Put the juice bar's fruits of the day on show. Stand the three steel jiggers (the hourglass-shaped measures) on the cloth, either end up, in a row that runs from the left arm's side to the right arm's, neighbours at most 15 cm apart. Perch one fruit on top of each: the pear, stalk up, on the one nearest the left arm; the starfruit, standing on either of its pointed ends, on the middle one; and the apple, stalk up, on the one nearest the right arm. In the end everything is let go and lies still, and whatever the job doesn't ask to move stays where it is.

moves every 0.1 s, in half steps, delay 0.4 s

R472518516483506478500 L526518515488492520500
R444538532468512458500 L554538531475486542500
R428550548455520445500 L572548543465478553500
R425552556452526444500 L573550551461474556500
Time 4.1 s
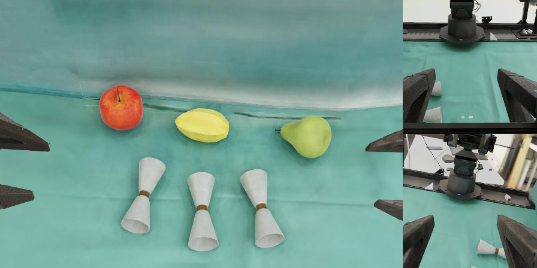C551 R546602320400494501502481598057 L462604324600506494494499400056

R433556557450530444500 L565554552461470556500
R441558556451532446500 L559554553463468553500
R451560559453536448500 L552556556467468553500
R457560560455538447500 L546554559464466551500
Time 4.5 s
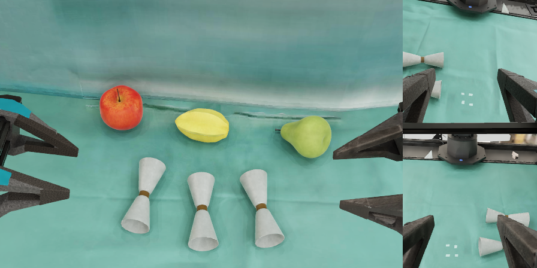C551 R538611325402521506506499600057 L470613330595531501506484401056

R467560559455540449500 L538554558464462549500
R473558558457540451500 L532554556464462547500
R481558555458544453500 L523556555466460549500
R485560556458546453500 L517554556466458547500
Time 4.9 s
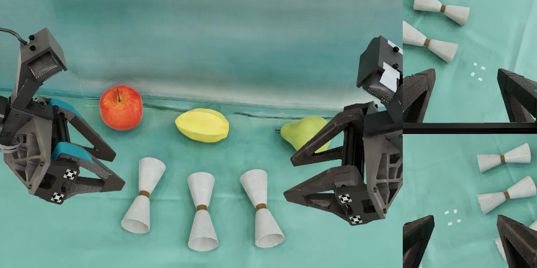C551 R528624334419557512530523593057 L479626339577564507535468412056

R493556553462548453500 L509554555468456547500
R499554553464548452500 L505552552468456547500
R504554548464548452500 L499550551468456547500
R510552549466550452500 L495548551470456546500
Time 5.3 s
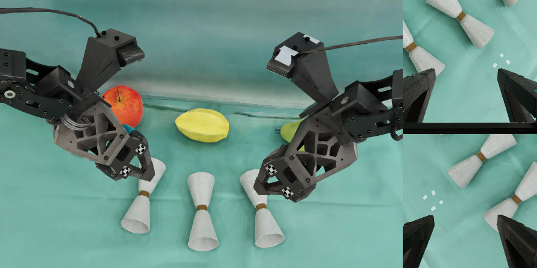C551 R524638343446584511561530573057 L483639349550587506566467432056

R516548546467550450500 L486546550472454548500
R518544548469550450500 L484542548472454548500
R512520531482534470500 L492518529484472530500
R505496520492516489500 L502496512493488511500
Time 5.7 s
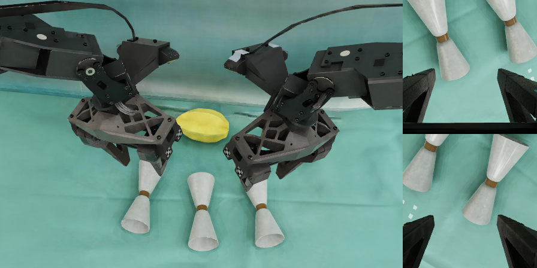C551 R525651351478598500587519545057 L482652358519598497590481460056

R495480511 L508482503
R495480507 L510480499
R495480505 L510480499
R495480505 L510480497
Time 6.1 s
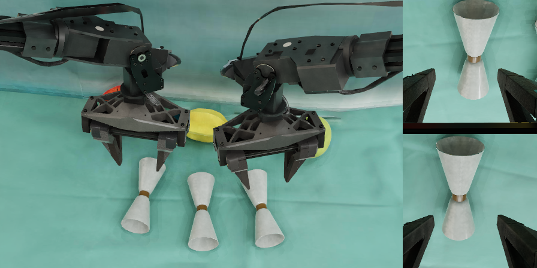C551 R528661357504599487598499520057 L478661365495599485599503483056

R497480504 L508482499
R497482504 L506486497
R498486502 L504486497
R501492504 L504488497
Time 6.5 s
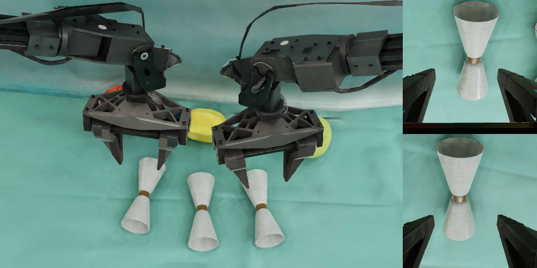C551 R528661357505599486598498519057 L478661366494599485599503484056

R501496504 L502494498
L502496498
hold
hold
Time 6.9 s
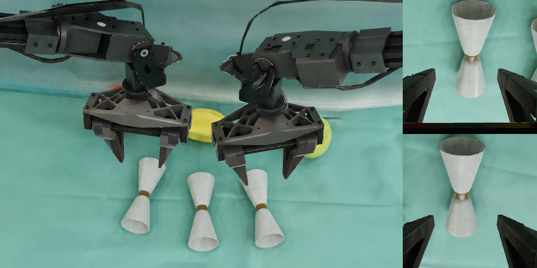C551 R528659358503599487598499518057 L479659366495599485599502484056

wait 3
R507516489499504520490 L499544480500500500489
R511530476495506541490 L498586456500502500489
R507564475494506531494 L494608454498504502493
R501590478496504513500 L489612465497502504500
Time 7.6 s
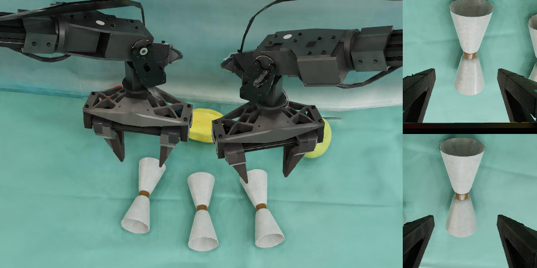C551 R528658358503599487598500518057 L479659365496599485599502484056

R497596480 L486576484497500506500
R499594476 L485546494499500506500
R503564477497498494500 L485526496
R508540481497496494500 L485522494499500506500
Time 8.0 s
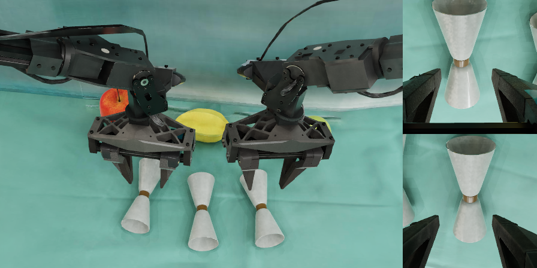C551 R527663356484598486597518515048 L481669360499599486599499483046

R510526483497496494500 L485522494497500506500
R512524484497496494500 L485522494499502506500
R512524484497496494500 L489516495
R512524484497496494500 L494508499
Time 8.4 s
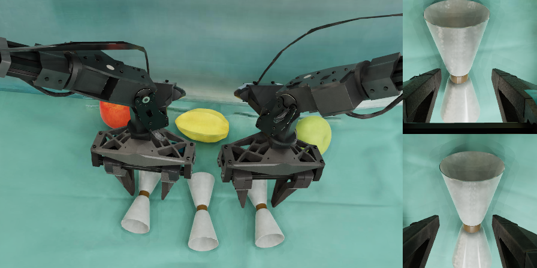C551 R526673355483597486597519513048 L481674360499599486599499483046

R508516487 L496504499
R505510493
R502506498
hold
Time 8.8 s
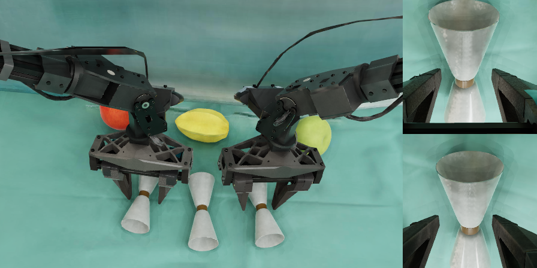C551 R526675354484598485597519514048 L479676359497599486599501483046

hold
hold
hold
R500500500500500500460 L502500500500500500460
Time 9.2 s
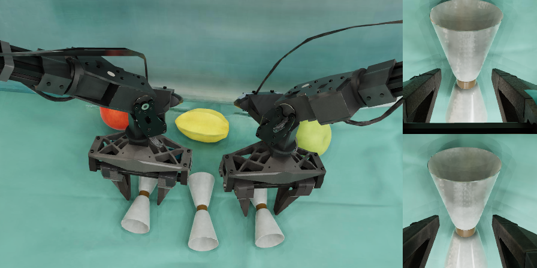C551 R527676353485598484597517515048 L479676359496599486599501483046

R500500500500500500460 L500500502500500500460
R500500500500500500467 L502500500500500500468
R502500500500500500481 L500500502500498500481
R500500500500500500481 L502500502500500500481
R500500500500500500481 L500500500500500500481
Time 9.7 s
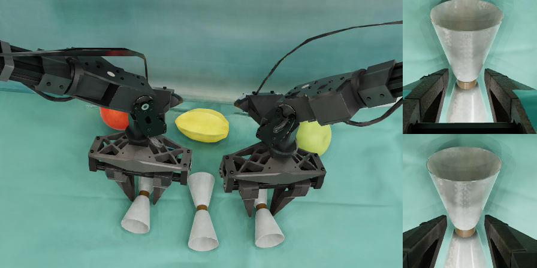C551 R527677353485598484597517515027 L479676359496599485599501483025

R500462500 L502462502
R500424502 L500424500
R498420502522504499490 L502420498522494499490
R495434507545510502490 L500434500544488498490
R494454501559508502490 L495454491556490499490
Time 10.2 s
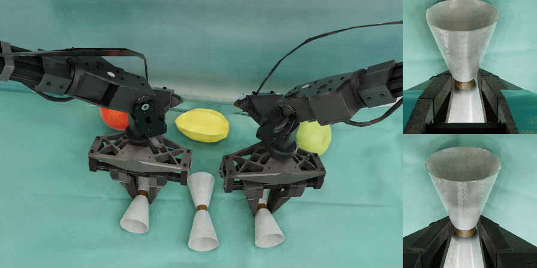C551 R527676353485598484597517515020 L478676359495599485598502483019

R501464496563506500490 L488466485561492500490
R504466499564506500490 L487468490563492502490
R506468499564506500490 L485472492563492502490
R506470503566506497490 L483472492563490502490
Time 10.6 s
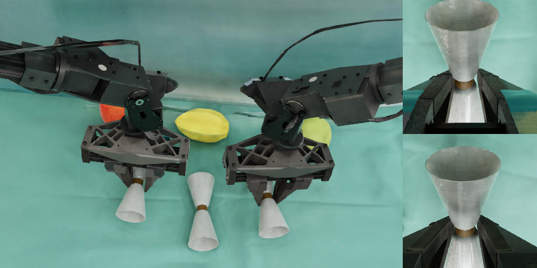C551 R528667353488599499599512512020 L477667359493600500599507489019

R508472501566506497490 L483470492565490502490
R508476501566506495490 L479474493565490504490
R510482501566508493490 L479484493564490508490
R512488500566508493490 L477492493564488510490
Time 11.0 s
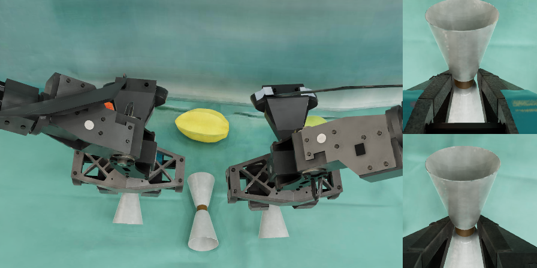C551 R530664351490593536599507508020 L475663356490593536599511500019

R512488500566510493490 L479492493566488508490
R512492500566510493490 L485494492565488506490
R510494499568510495490 L491494491563490506490
R505496495566510497490 L493496493563490504490
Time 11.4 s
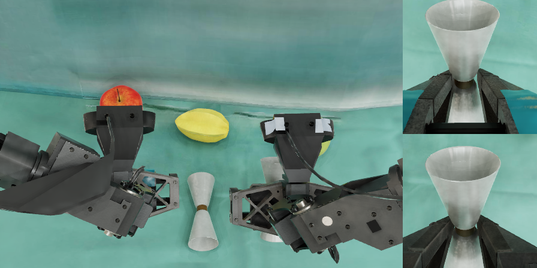C551 R531660349495573568600504504020 L472659354484573567599511512019

R503500494566510497490 L493500493565488504490
R503510496556510499490 L497512492555490503490
R503520494544508500490 L497522494545492502490
R499512496526504501490 L501514496526496501490
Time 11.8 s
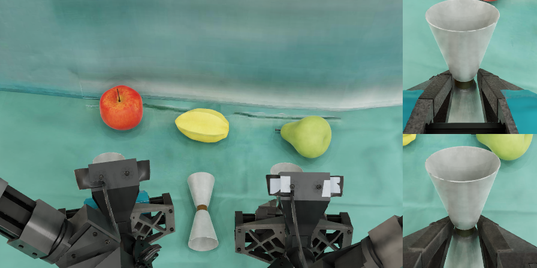C551 R535661348503543590600499497020 L468660352475542587597509524019

R496500497514502502490 L502502498514498500490
R496500501 L504494497506500497490
R496500503 L504494499
R496500503 L504494499
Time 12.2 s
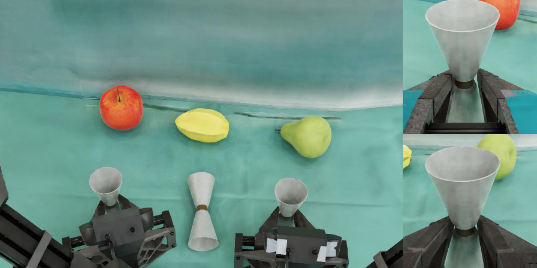C551 R536664347508514599600499492020 L467663350469514594595503531019

R496500503 L504494497
R496500503 L502494498
R496500503 L500496498
R496500503
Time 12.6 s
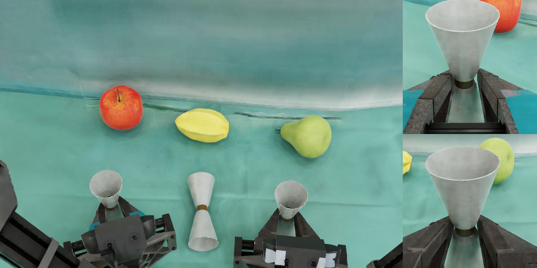C551 R536664346509510599600499491020 L467664350468511594595503532019

R496500503
R496500501
hold
hold
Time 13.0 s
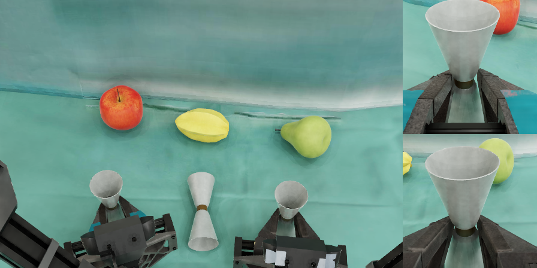C551 R536664346509510599600499491020 L468663350468510594595501532019

R496500503500498502522 L500498500500500500522
R496500503500498502522 L500500502500500500522
R498500502500500500517 L500498502500500500518
R502494502
R502494502
R502496500
R502496502
R497494464500500500517 L512498466500500500516
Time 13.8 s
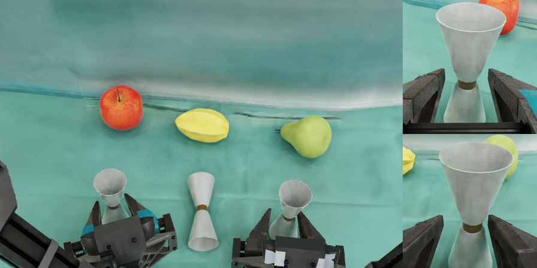C551 R535665346508511599600500492040 L468663350469510594595501531039

R494492424500500500517 L523494430500500500516
R511462400500498500510 L548478421475504497509
R535434395 L568464431453508494500
R554408418 L579452459436508486500
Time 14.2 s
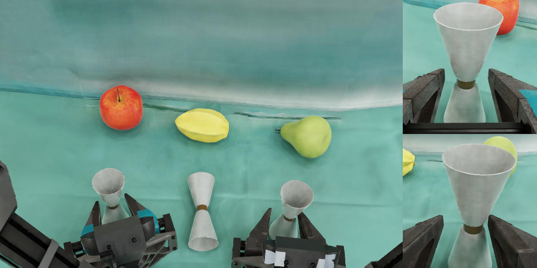C551 R535664346509510599600500491044 L468663350468510594595501532042

R567398441 L584448477427506483500
R548434469 L578458496425506482500
R524468487 L574466513425504482500
R510492497 L568474527425506480500
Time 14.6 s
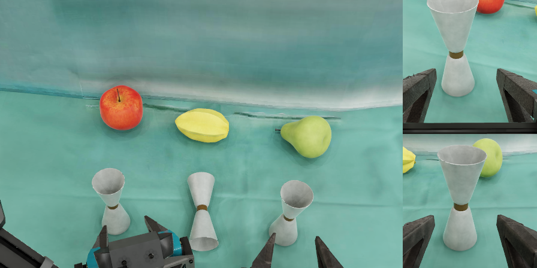C551 R538657331509510599600500491056 L476659338472526592596505528054

R504496499 L563480536425506480500
R504496499 L559486547425506480500
R504496499 L553492554423504480500
R502496500 L544498563423504480500
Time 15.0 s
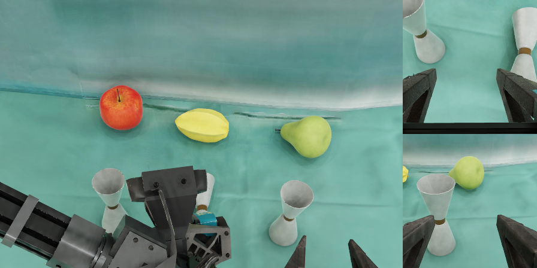C551 R545647326509510599600501491056 L488654337479566572597510520054

L541502569424504478500
L534508578426504477500
L531512583426502477500
L521512556452500486500
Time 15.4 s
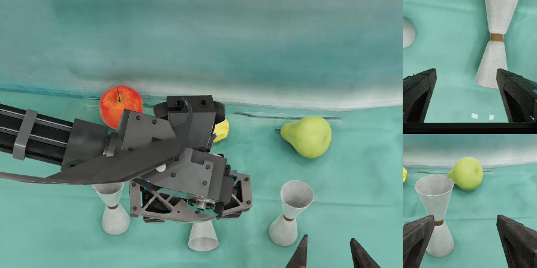C551 R545647326509510599600500491056 L496656344486593534599511511054

L514508528477496493500
L512500500493498495500
L515498492
L512500496
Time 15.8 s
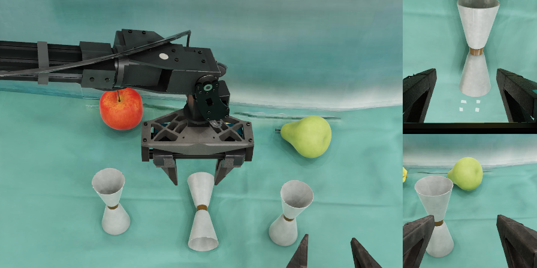C551 R545647326509510599600500491056 L500658357496600492600504504054

L510500499
L510498499
L506500499
L504500499
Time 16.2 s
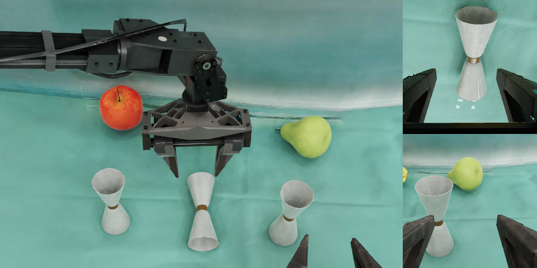C551 R545647326509510599600500491056 L500659359498599485600503506054

hold
hold
hold
hold
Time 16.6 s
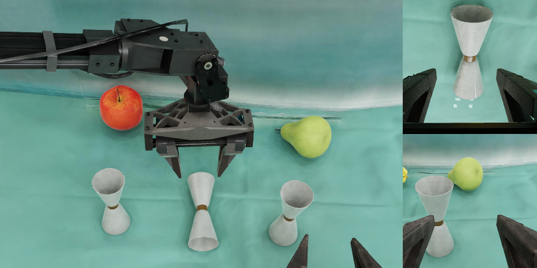C551 R545647326509510599600500491056 L501659359499599485600502505054

L503512475500504500491
L506524455500506500491
L502560453500504502494
L497590462
L491596481
L491584489
L489552493
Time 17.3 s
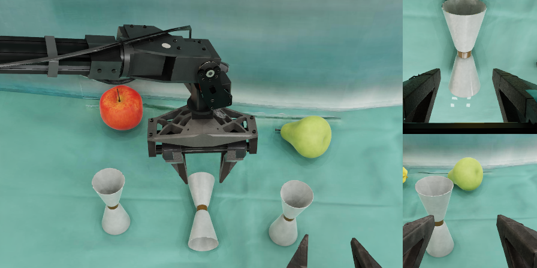C551 R545647326509510599600500491056 L503661356501599486600500503047

L489526493
L489512495
L489510495
L489508493
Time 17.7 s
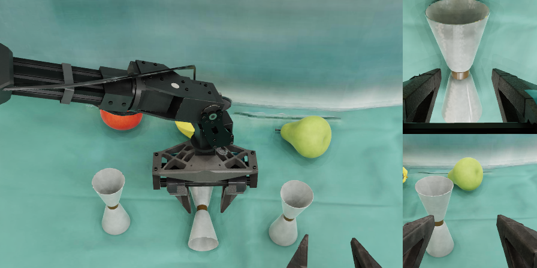C551 R545647326509510599600500491056 L503674352500599486600500502046

L489508493
L494506497
L496504499
hold
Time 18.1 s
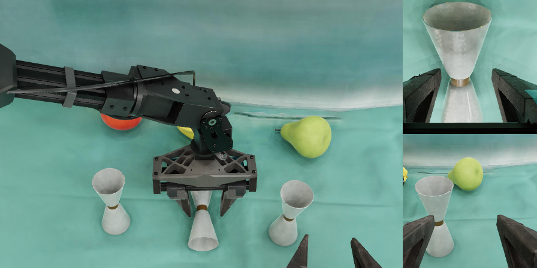C551 R545647326509510599600500491056 L503676352500599486600500502046

hold
hold
hold
hold
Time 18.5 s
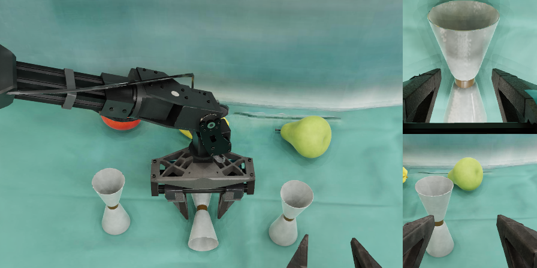C551 R545647326509510599600500491056 L502677351499599486600501502046

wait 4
L500498500500502500460
L500498500500502500460
L502498500500500500468
L502500500500500500480
L502500500500500500480
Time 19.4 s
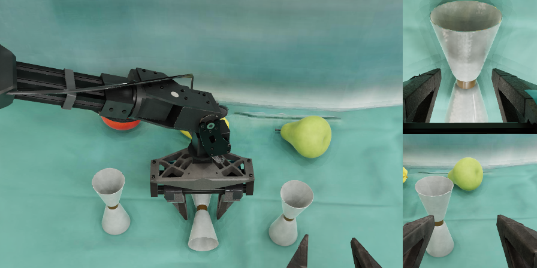C551 R545647326509510599600500491056 L502677351499599486600502503039

L502498500500500500480
R497476525482492488500 L500462502
R492450549465486476500 L502422500
R490434578452480470500 L504420503521504493490
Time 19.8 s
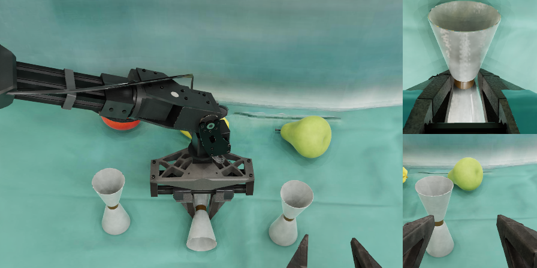C551 R545647326509510599600500491056 L502677351499599486600502503020

R490434596445480467500 L509428507542508484490
R489446602441478465500 L508450501556514483490
R487458601441478467500 L504464499561516486490
R487478603441480467500 L502468502563516486490
R483488601439480468500 L501466506563516486490
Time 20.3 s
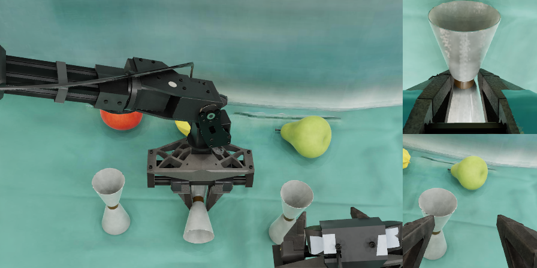C551 R544638334502530595598481504056 L501670352497600492600503502020

R479504602439480468500 L501468508563516486490
R477514602440482470500 L503470506563516486490
R477534602440482470500 L503472506563516488490
R477554600439482468500 L503474504563518488490
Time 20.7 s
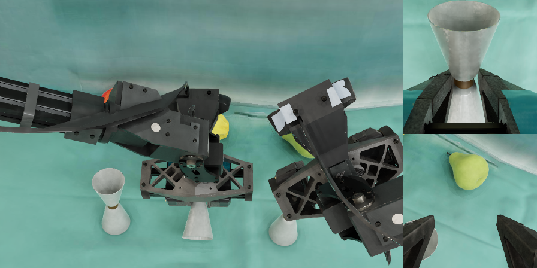C551 R543633352502562578587461529056 L502665351505596527600496494020

R479576600439482468500 L501480504563518490490
R478590598441484467500 L499486504565516491490
R481598589446486471500 L497498504565516491490
R482600581450486472500 L497502504566516493490
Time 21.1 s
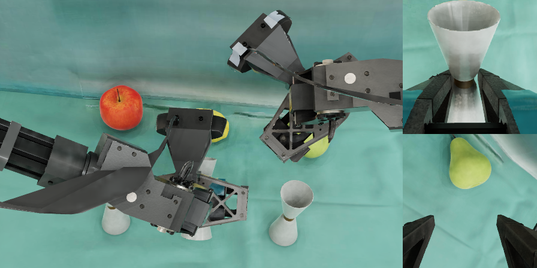C551 R541637369512585551570456557056 L502661351515579559599493484020

R486562550470494486500 L499508504566516493490
R491528525487500496500 L498510502566514493490
R489502511 L496522501556512495490
R487498508 L496530501546510496490
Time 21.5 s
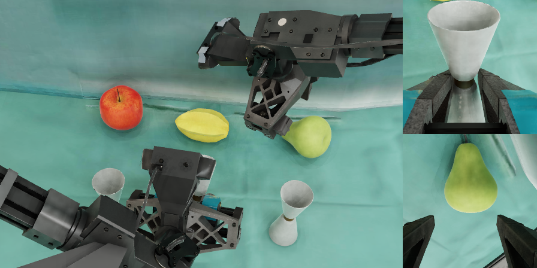C551 R539653385529593522551466579056 L502659350526551582596493474020

R489498508 L496522503528506498490
R491498507 L498510502514504500490
R493498507 L498502502506502501490
R495498505
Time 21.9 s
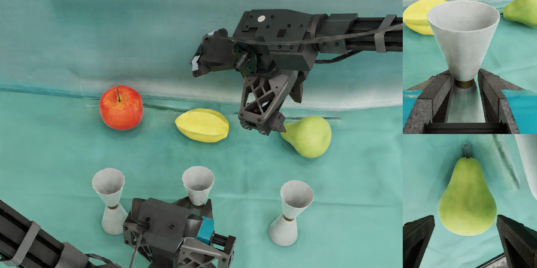C551 R539659388535593513548470583056 L502661350535519592594498465020

R497498504
hold
hold
hold
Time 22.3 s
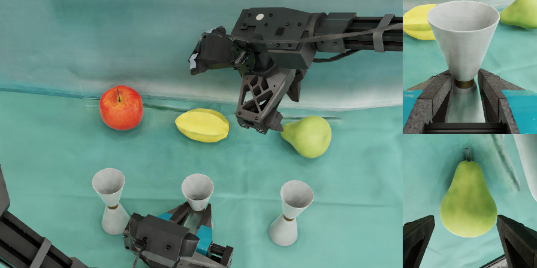C551 R538658389534593513548471583056 L502663349536512592593500463020

hold
hold
hold
hold
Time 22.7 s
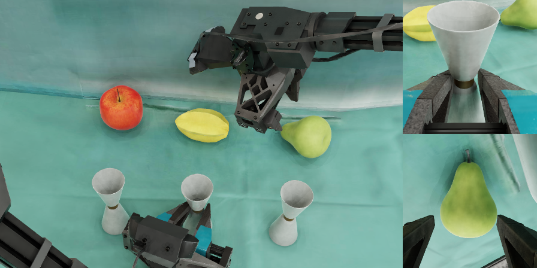C551 R538658389533593513548471583056 L502663350537511592593501463020

R508528511502504502500
R513558521502508502500
R522576517500508500500
R530580510
R531572504
R529566502
R520542499
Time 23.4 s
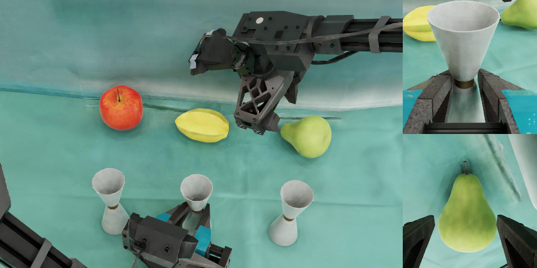C551 R538663392532594514550471582056 L502663350537511592593502463020

R512522496
R509510493
R509508493
R507506493
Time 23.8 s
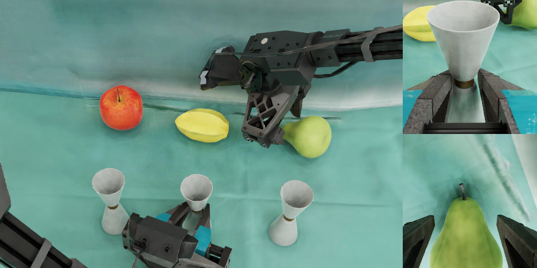C551 R542675394532594513551471581056 L502663350537511592593502463020

R509508493
R505504493
R504502497
hold
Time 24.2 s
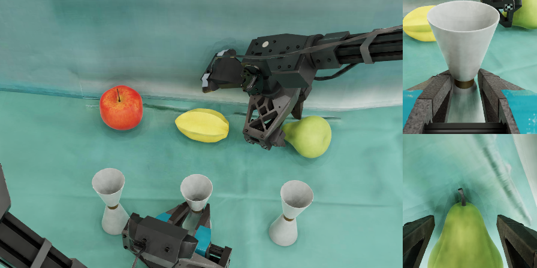C551 R542676394532594513551471581056 L502663350537511592593502463020

hold
hold
hold
hold
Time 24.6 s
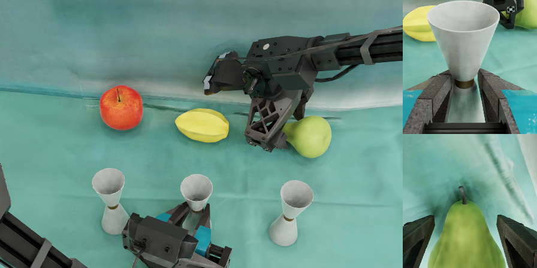C551 R543676393533594513551471581056 L502663350537511592593502463020

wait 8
R500500500500500500460 L502498500500500500522
R500500500500500500460 L500500500500500500522
R498500500500500502460 L502498500500500500518
R498500500500500500463
R498500500500500500464
R500500500500500500464
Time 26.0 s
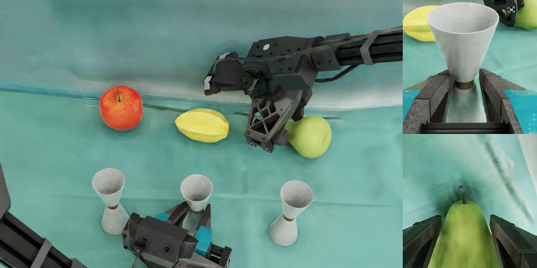C551 R543677393533594513551471581041 L502663350537510592593502463030

hold
R494460497499498504490 L487496463500500500515
R489422491497494508490 L473494429500500500515
R465392482494484529490 L461470420481512513509
R440376474490474548490 L455448433461524525500
